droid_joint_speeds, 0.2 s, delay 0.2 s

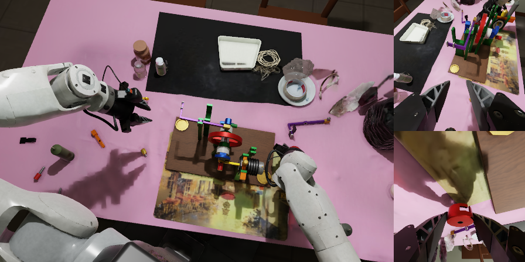R joints -36 -48 14 -90 -69 -21 59, 533 -177 41, 52 -7 -85, 15 99 0, 49. L joints -95 -32 121 -122 -77 13 -28, 338 290 204, 34 -43 -84, -78 -63 0, 33. Camera 152 -5 960, 28 17 -95, 53 -85 0

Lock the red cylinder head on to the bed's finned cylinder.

[0.01, 0.00, 0.00, 0.00, 0.01, 0.00, 0.00, 0.92, 0.00, 0.00, 0.00, 0.00, 0.00, 0.00, 0.00, 0.57]
